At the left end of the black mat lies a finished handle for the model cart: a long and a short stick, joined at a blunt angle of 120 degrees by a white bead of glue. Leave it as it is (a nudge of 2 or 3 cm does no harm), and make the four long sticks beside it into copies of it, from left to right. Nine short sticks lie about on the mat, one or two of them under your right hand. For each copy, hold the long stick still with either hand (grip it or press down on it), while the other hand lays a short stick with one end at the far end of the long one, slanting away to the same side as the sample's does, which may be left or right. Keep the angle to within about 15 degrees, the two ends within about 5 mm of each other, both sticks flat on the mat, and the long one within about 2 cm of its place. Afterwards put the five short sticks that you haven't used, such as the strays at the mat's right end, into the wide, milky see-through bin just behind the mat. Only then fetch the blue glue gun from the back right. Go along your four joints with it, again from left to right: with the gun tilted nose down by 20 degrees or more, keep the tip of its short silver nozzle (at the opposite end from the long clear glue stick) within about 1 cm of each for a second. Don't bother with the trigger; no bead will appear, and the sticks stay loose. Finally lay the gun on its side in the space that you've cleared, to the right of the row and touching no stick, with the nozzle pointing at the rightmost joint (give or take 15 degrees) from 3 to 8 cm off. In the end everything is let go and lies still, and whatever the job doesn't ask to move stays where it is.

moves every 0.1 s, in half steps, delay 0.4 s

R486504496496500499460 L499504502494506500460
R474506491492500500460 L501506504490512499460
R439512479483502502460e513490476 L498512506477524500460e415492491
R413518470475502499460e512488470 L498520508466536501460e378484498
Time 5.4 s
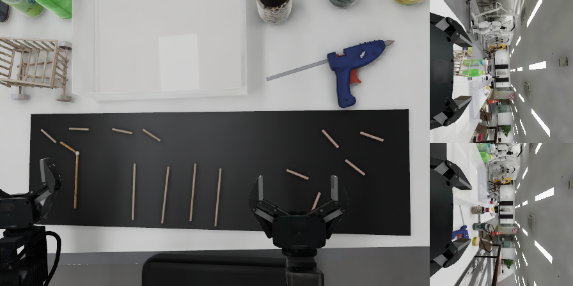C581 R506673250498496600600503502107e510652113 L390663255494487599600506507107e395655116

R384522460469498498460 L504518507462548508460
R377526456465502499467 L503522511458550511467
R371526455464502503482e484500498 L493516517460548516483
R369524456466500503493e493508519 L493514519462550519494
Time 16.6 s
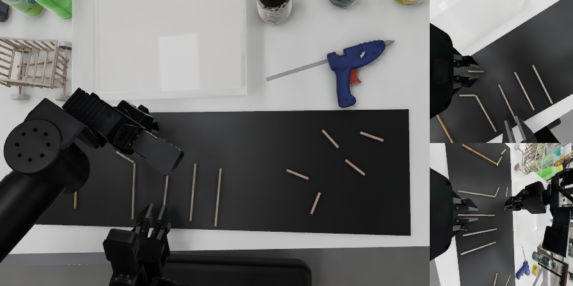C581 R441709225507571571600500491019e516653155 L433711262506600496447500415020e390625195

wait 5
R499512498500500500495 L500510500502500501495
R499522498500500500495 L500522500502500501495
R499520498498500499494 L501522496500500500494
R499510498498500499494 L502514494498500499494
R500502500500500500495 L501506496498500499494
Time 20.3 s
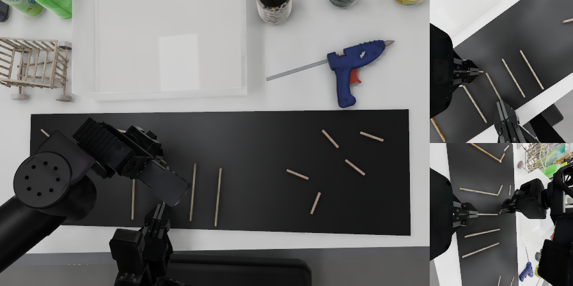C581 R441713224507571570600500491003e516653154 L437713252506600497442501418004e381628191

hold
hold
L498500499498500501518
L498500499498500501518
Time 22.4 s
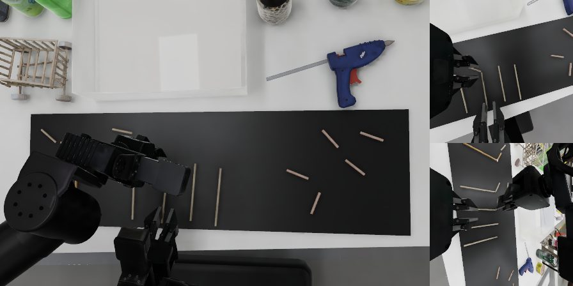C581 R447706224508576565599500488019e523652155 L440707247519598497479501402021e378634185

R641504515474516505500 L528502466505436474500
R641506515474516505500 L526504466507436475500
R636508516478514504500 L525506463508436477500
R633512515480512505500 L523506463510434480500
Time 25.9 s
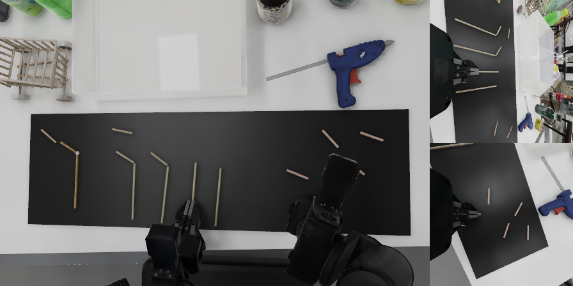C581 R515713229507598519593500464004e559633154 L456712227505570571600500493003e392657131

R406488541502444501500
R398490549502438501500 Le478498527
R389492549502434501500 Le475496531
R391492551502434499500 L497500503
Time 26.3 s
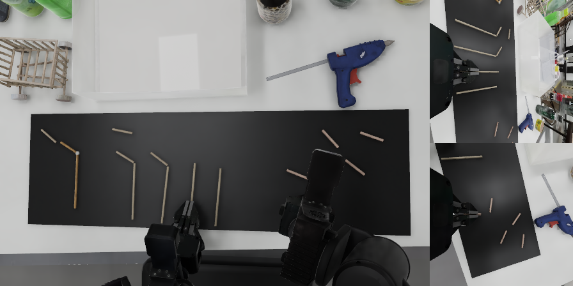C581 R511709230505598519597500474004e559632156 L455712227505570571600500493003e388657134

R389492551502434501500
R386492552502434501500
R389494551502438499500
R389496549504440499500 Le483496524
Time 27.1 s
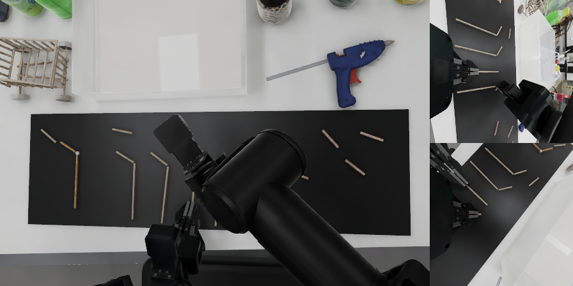C581 R465710246485598514575502566004e528626193 L456712226506571570600499493003e385656137

R491500510
R498498506 Le492498514
R501498504 Le492498512
hold
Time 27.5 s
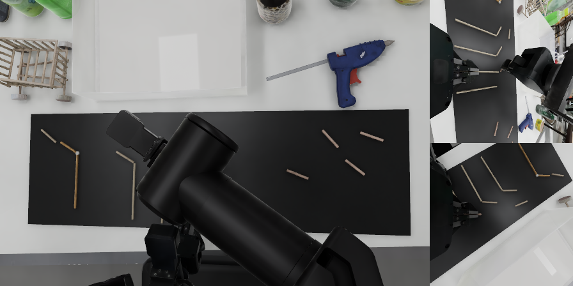C581 R452711251482598511557501582004e514619201 L455712227506571571600500492003e383656140

hold
hold
hold
hold
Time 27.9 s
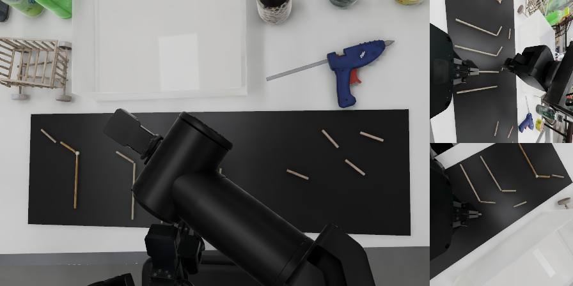C581 R451711252483598511556501583004e513618202 L455712227505571571600500493003e383656141

hold
hold
R502508499
R504514499
R506516493
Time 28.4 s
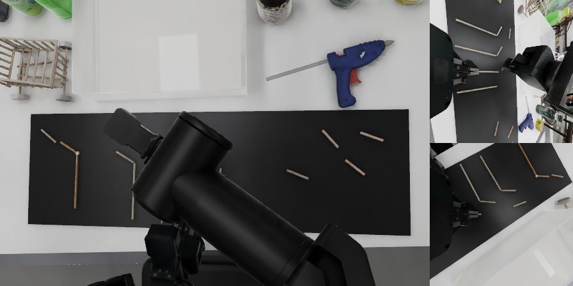C581 R451711252483598511556500583004e513618202 L455712227505571571600500493003e382656141

R504514493
R504510493
R505506495
R505504497
R504502499
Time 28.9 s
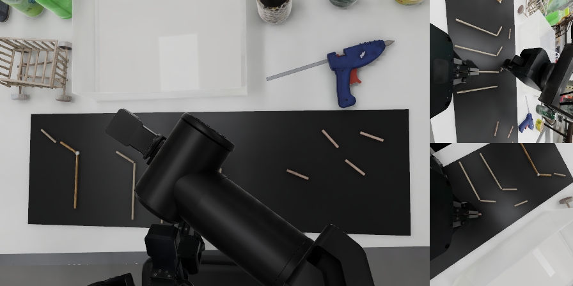C581 R451712252482598512556500583004e513619201 L455712227505571571600500493003e382656141

R502502499
hold
hold
hold
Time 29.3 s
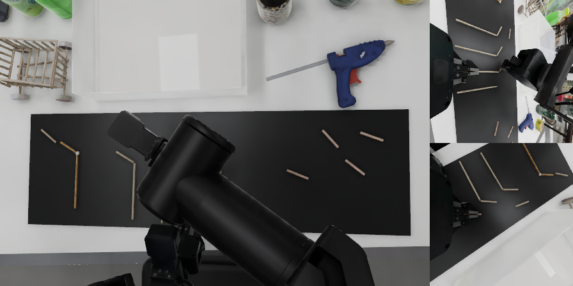C581 R452714251482598511556500583004e513619201 L455712227505571571600500493003e382656141

hold
hold
hold
R501500498500502500517
R501500498500502500517
R500498500500500500512
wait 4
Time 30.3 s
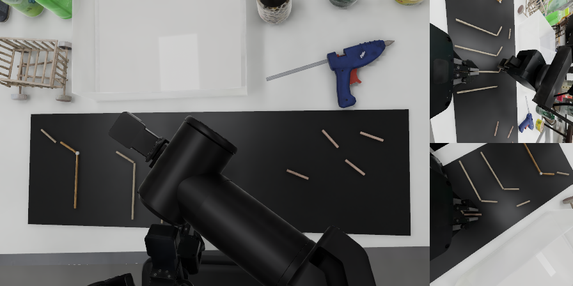C581 R452714251483598512556500583017e513620201 L455712227505571571600500493003e382656141

R502488501 L500500500499500502518
R502476501 L500500500499500502518
R506468502 L502486499500500500513
R510466501 L502472499
R545476496500494500500 L515466498
R573484491500490500500 L525468499e507500519
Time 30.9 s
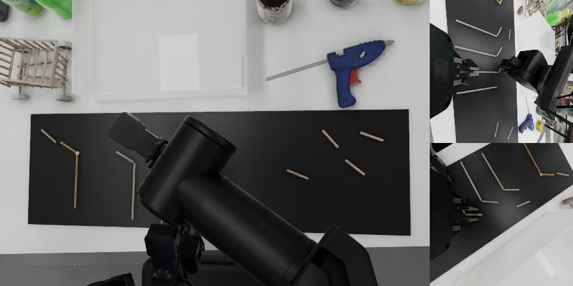C581 R452712251483598512556500583020e514619201 L455712227505571571600500493013e382655141

R611496489501488498500 L551486495e527502522
R622502485500486500500 L568502494
R631508484501486498500 L553514489
R631508484501486498500 L531514494
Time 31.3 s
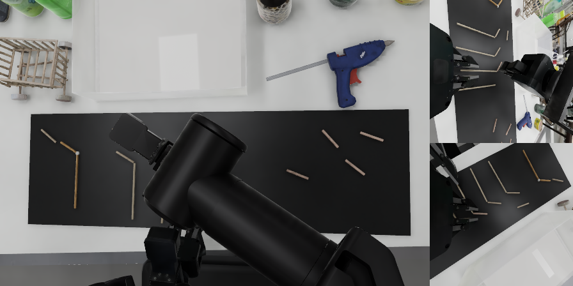C581 R458707249482598511554501584020e522617201 L457708226504571570600501493020e383656142

R623510482501488498500 L510508501
R617512482501490498500 L506500500e492496521
R593514484500492500500 Le485496525
R576514487500494500500e542496466 L496498505
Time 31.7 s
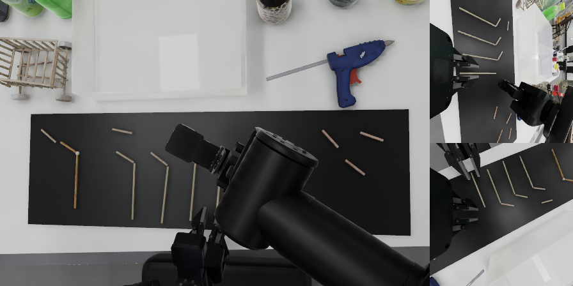C581 R481707247481598509544500590020e542611196 L467709224505571570600500493020e390656145

R548510490e525502476
R527510491
R509504496
R503504497 Le493498511
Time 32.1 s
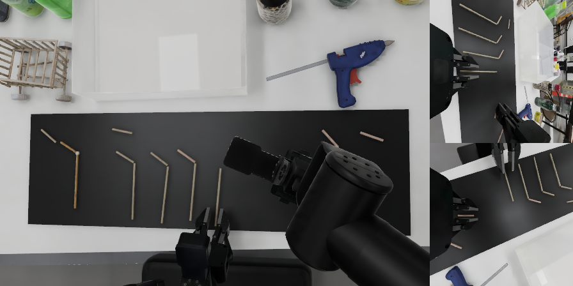C581 R502709244481598508537499593020e555606189 L468709224505571570600500493020e389656147

Le493498511
hold
hold
hold
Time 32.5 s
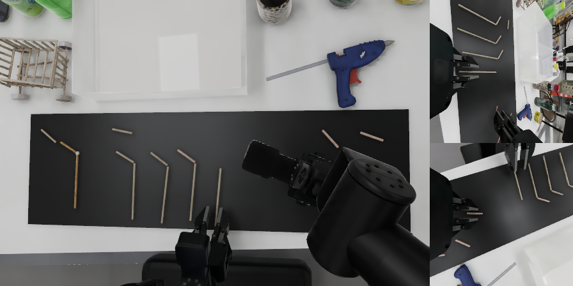C581 R507710243481598508537500593020e558606186 L468709224505571570600500493020e389655148

R499514498500498500495 L500512500500500500495
R497526497500498500495 L501524498500502500495
R497522495498500499494 L501518498500502500494
R497510497498500499494 L502508499500500500494
R498502501500500500494 L502504499500500500494
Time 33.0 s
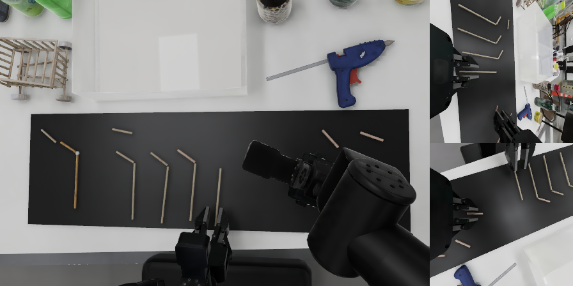C581 R508711243481598508536500593019e558607186 L468709225505571571600500493020e389655149

R498502499500500500495 L505502497500500500495e493496517
R498502499500500500495 L502502499500500500495e490494520
R498500499500500500495 L500500500500502500495
R500500500500500500495 L498500499500500500495
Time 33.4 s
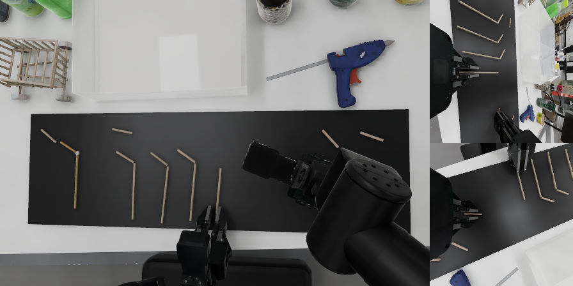C581 R507714243481598507536500593012e557608187 L467712225505571571600501493012e389655149

hold
R500488500
R500476500
R491468504500502500507 L501500498498500499507e492496514
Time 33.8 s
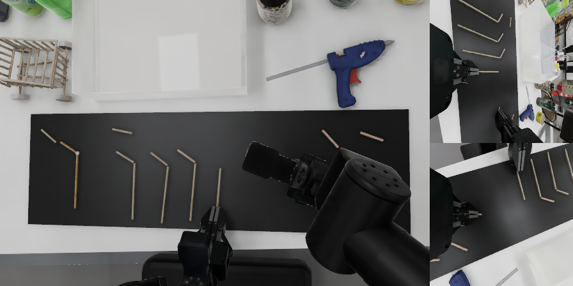C581 R507714243481598507536500593004e557608187 L468712225505570571600500492003e388655151

R484468506 Le491494516
R449476513502508501500
R419482517502512501500
R385490519501514502500
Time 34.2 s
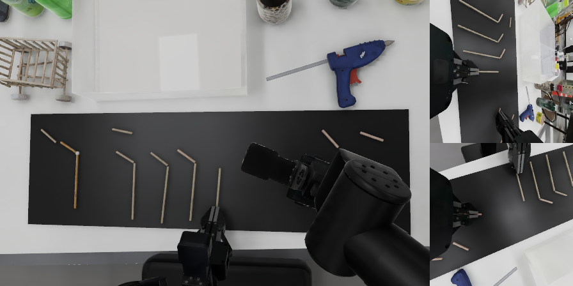C581 R507712242481598507536500593004e557607187 L468712224505571571600500493003e388655151

R376498520499518502500
R375504516499516504500
R384506516499514504500e407550520
R406510510499512502500e420542511 Le494496515
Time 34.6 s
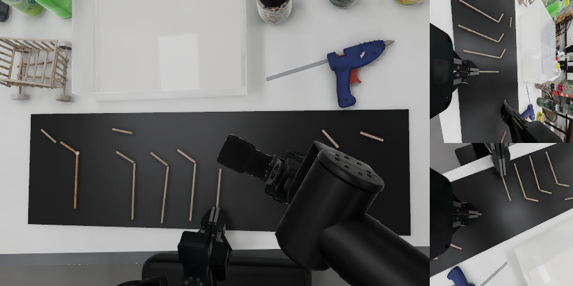C581 R496708245483598509543499590004e551609191 L468712224505571570600500492003e387654153

R420512505499508502500 Le494494515
R451512503498506501500
R468506504
R487502503
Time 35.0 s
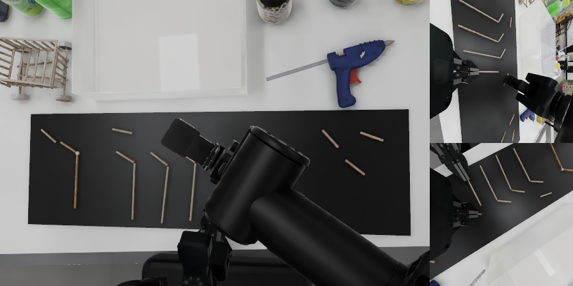C581 R474709249483598512553499585004e535617197 L468712224505571570600500493003e387654153

R494498500
hold
hold
hold
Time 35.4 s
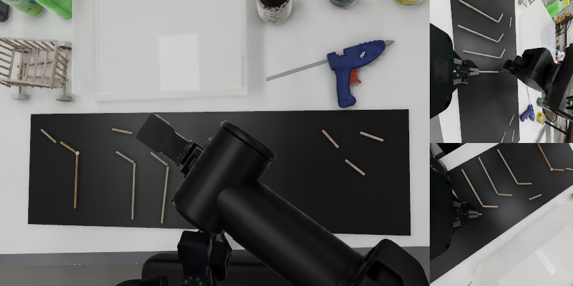C581 R464711249483598512556500583004e526620198 L468712224505571570600500492003e387654155

hold
hold
R502508499
R503514497
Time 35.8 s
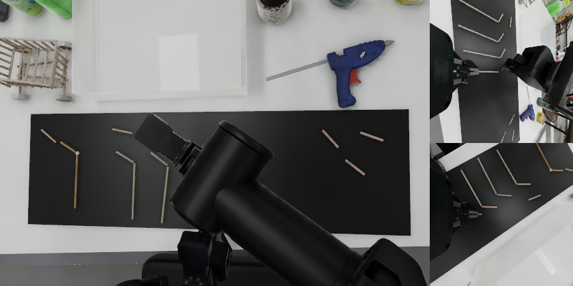C581 R464711250483598512556500583004e526621198 L468712224505571570600500492003e387653155

R504516495
R504514493
R504510495
R505506495
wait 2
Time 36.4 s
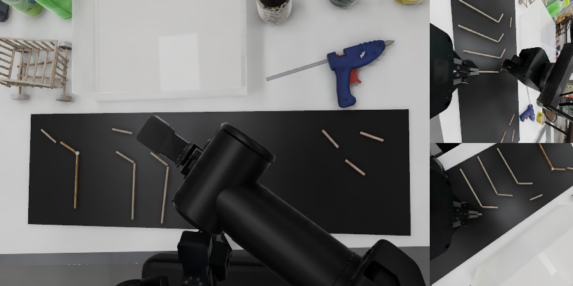C581 R464713249483598512556500583004e526621197 L468712224505571570600500493003e386653155

hold
hold
R499500502500500500517
R500500500500500500517
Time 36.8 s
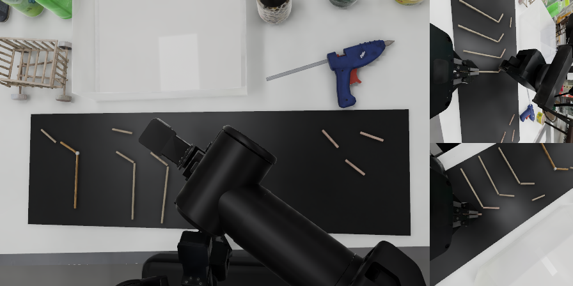C581 R465714248483598512556500583004e526622197 L468712224505571570600500493003e386653155

R500500500500500500512
hold
hold
hold
R500486500 L500500500500500500518
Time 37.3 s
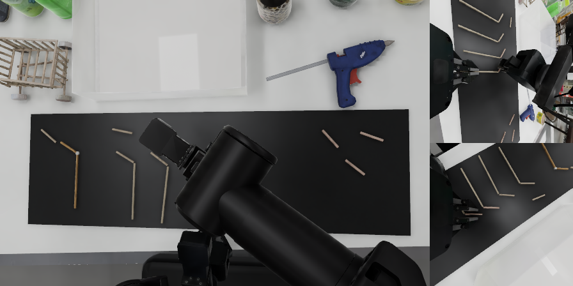C581 R465714248483598512556500583018e526622197 L468712224505571570600500493003e386653155

R500474500 L500500500500500500518
R507466506 L500486500500500500513
R514466508 L500472500
R550476516499506498500 L496466505
R579484521497512495500 L489466509498496499500
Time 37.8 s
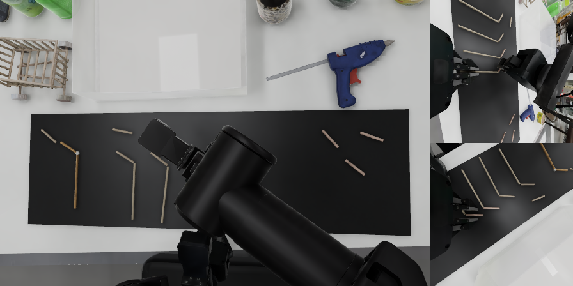C581 R465713248483598511556500583020e526622197 L468712224505571570600500493008e386653155

R611494526497516495500 L455474521492486500500
R623500529497516495500 L428480534486478498500
R634506532496518493500 L396490548480468499500
R632508534496518493500 L384492553476462498500
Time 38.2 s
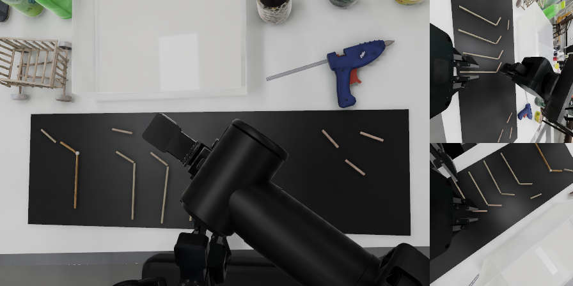C581 R468707249483598511557500582020e530619197 L468708224505571570600500492020e385653156

R624510532498516493500 L374494559476460496500
R617510528497514495500 L376496560479462494500
R596512522497512497500 L374502559479462494500
R582512520497510495500 L375502557477462492500e481488516
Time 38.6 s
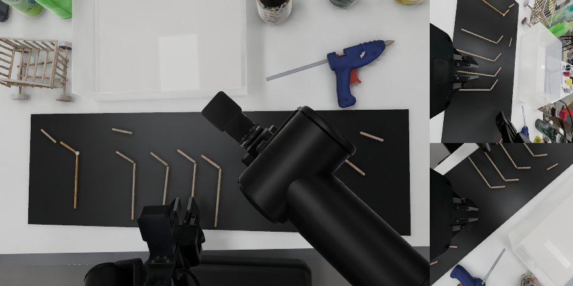C581 R495708255488599509567501574020e540615195 L451705230493580559599500511020e379651157

R551510512499506498500 L375502557478462490500e483486518
R531506508 L373504557478460488500
R514502504 L373506557480462488500
R508500500 L373506557483464487500
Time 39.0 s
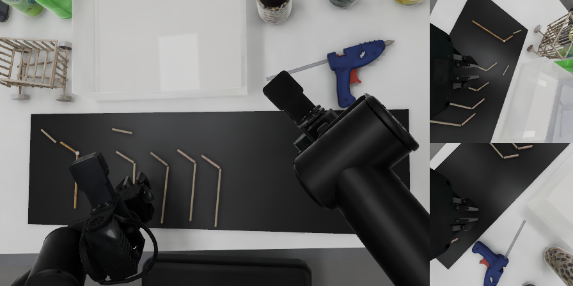C581 R516710260492599508573500568020e545612194 L426706241484590540593500538020e373648160

L380508554485466486500
L384508553487468486500
L407508543491476489500
L424508535492480492500
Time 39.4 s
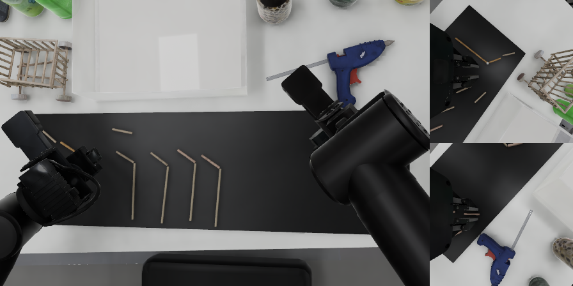C581 R521711262493599508575500567020e545611194 L404708250483596522581500559020e370645165

L452506522495488495500
L472502517497494495500
L492500508
L499498504
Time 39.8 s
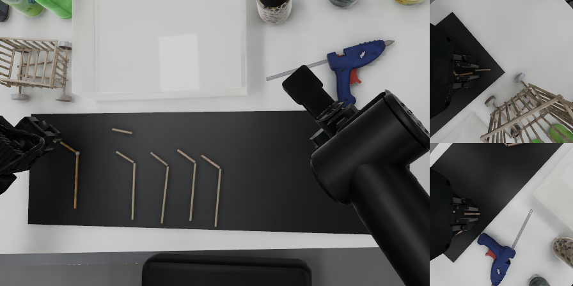C581 R521711262493599508575500566020e545611194 L380711260490599508565500576020e366638175

L504500501
hold
hold
L504500501
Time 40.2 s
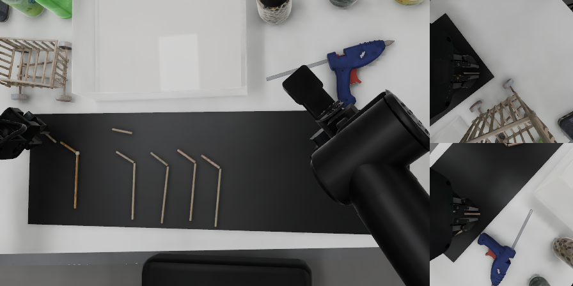C581 R521711262493599508575500566020e545611194 L374711263492599506562501579020e366634179

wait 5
R498510501498500499495 L501508502502500501495
R496520501498500499495 L505516505502498501495
R494518500501500498494 L502516501499498502494
R496512499500500500494 L502510501498500501494
R498506499500500500494 L498504499499500502494
R500502500500498500495 L500500500500500500495
R498502499500498500495 L499502498500500500495
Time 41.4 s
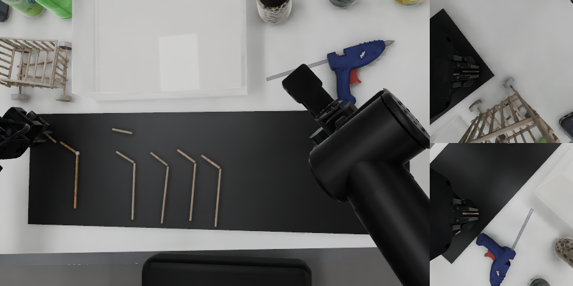C581 R521713262493599508575500566016e544612195 L375713263492599507562499579017e367635180

R498502499500500500495 L497502497499500502495
R499500502500500500495 L497502497499500502495
L497502497
R498486499 L497488497
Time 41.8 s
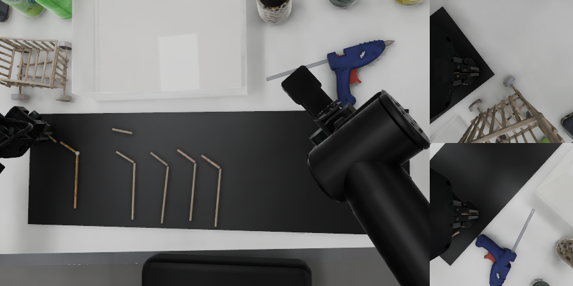C581 R521714262493599507575500566008e543612195 L376713264492599507562499579009e368634180

R500472500 L499474498
R484454506503508503507 L515456504504510501507
R468444510507516504500 L527446507505520504500e479492494
R429432516514528510500 L557434511510538509500e480490499
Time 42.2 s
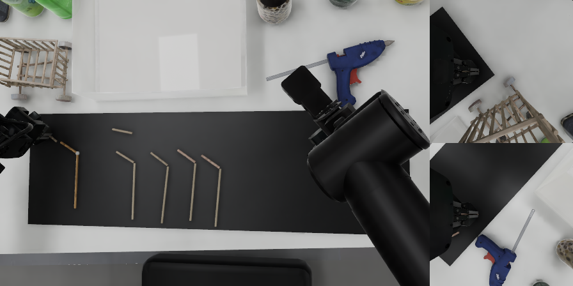C581 R521714262493600507575500566003e543612195 L375713263491599506562500579003e368634180

R404428517519540513500 L574424516515554514500
R386430523521546516500 L593424525520562512500
R377436525522548516500 L589428530522562512500
R373448542521546514500 L593438554520558510500
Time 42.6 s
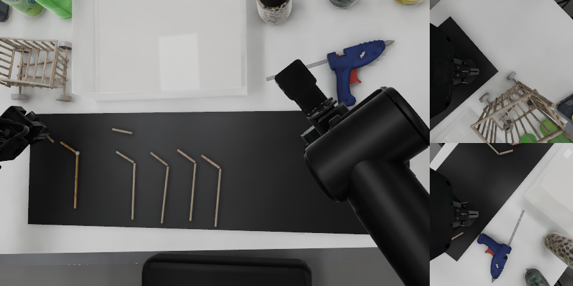C581 R516704263493599512580499560004e545611194 L379704264490599509570500572003e365634179

R370456558520544512500 L594448575521554506500
R382476576516532511500 L580466594516542502500
R401492591511522507500 L565486605512530503500
R424504589508518502500 L546502591509520505500
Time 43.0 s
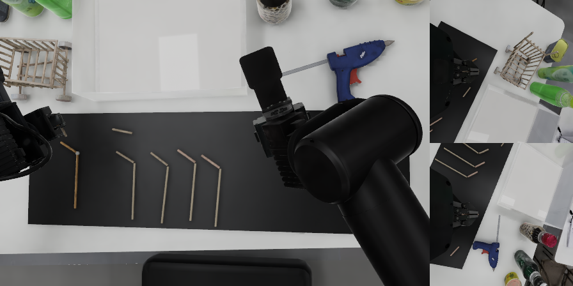C581 R499692268492596528593497536004e543619191 L395692267489596524591500541003e364631181

R435510580508514500500 L535514570505516504500
R462534550504508499500 L515542537501508502500
R481550526 L504556518
R496566505 L498570501
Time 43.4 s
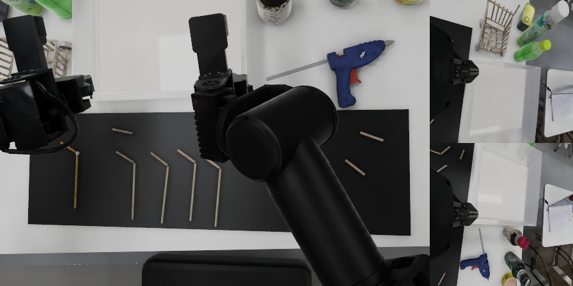C581 R475687286496591542600500508003e522622197 L412688287497592539600499509003e377620196

R499572496 L499568496
R500556492 L499546496
R502536492 L499528498
R500514500 L501508502e513500499
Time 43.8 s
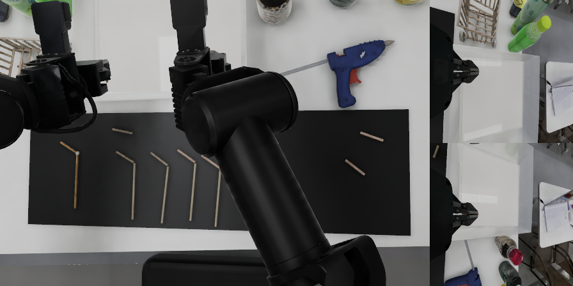C581 R468693295498589545600501504003e506616203 L416696294499591540600500503003e389613202

R504506501 Le490506497
R501498502 L515498498500496492500e484506498
L513500497e488504499
L494502500
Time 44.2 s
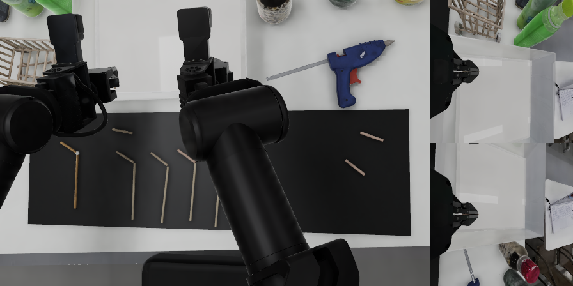C581 R467705294498589545600501503003e499616203 L415707293497591540600502503003e400613202

L493498504
L499496504
Re503508497
Re503508497
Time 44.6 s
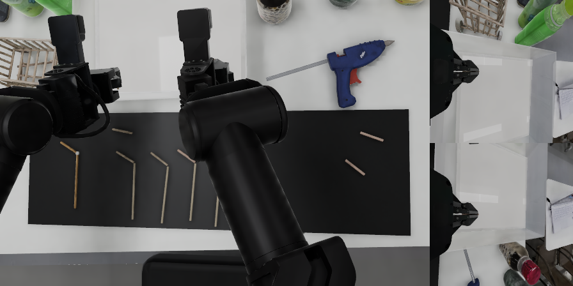C581 R468705294498589545600500504003e498615203 L417707293500592540600498504003e398614202

Re505508497 L496500501
Re505508497
Re505508497
Re505508497
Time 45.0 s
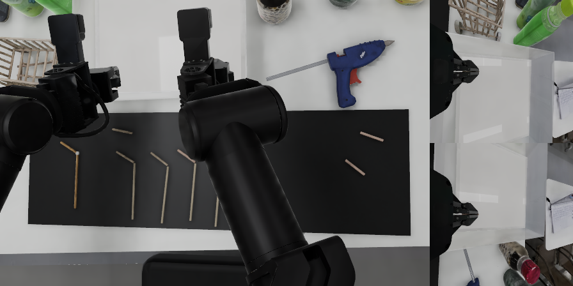C581 R468705294499589545600500504003e498615203 L416706293499591541600500504003e398614202

Re505508497
Re505508497
R500500500502500501517 L500500500500500500519
R500500500502500501517 L500500500500500500519
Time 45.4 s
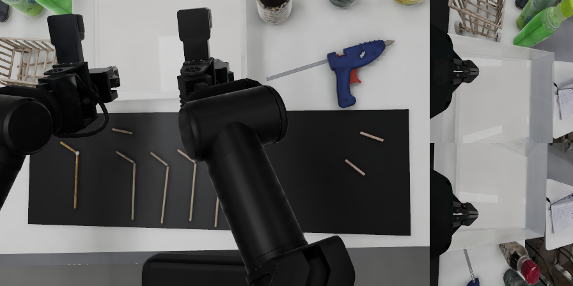C581 R468705294499589545600500503003e498615203 L416706293499591541600500504003e398614202

R504488501500500500512 L499486502500500500513
R503472503 L499470502
R501438496 L502440492
R502416484 L505416481
R514426464499496502500 L506422456499494498500
